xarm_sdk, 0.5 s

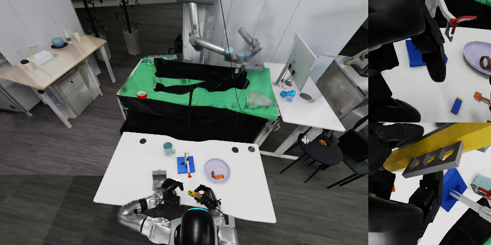R 219 -22 149, 3 91 -42, 99 2 11, 27, tips -9 67 131, -8 103 129, -48 45 62. L 223 80 149, -10 -42 -90, -79 59 -19, 42, tips 4 -62 133, 4 -110 132, -40 -46 63. Camera -86 56 1163, 66 2 -75, 5 -100 2
right.set_servo_cartesian([219.0, -22.0, 149.3, 165.2, -64.1, 104.5])
right.set_gripper_position(222)
right.move_thumb(-9.5, 66.8, 131.2)
right.move_index(-8.0, 103.3, 128.9)
right.move_middle(-47.7, 45.5, 62.4)
left.set_servo_cartesian([222.9, 79.7, 148.8, -168.3, -22.9, -131.3])
left.set_gripper_position(356)
left.move_thumb(4.3, -61.9, 132.6)
left.move_index(4.2, -110.0, 131.7)
left.move_middle(-40.1, -46.3, 63.0)

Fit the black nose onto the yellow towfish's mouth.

right.set_servo_cartesian([219.3, -22.2, 149.3, 165.2, -64.1, 104.5])
right.set_gripper_position(0)
right.move_thumb(-9.5, 67.0, 131.0)
right.move_index(-8.1, 103.6, 129.0)
left.set_servo_cartesian([237.5, 92.5, 100.2, -173.7, -0.8, -135.5])
left.set_gripper_position(410)
left.move_index(4.4, -109.2, 131.5)
